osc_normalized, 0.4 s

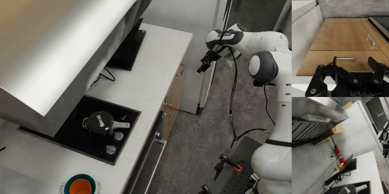R 593 -507 153, 45 14 -88, -29 96 0, 88. Camera 113 606 1243, 40 -51 -76, -79 -62 0

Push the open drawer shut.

done
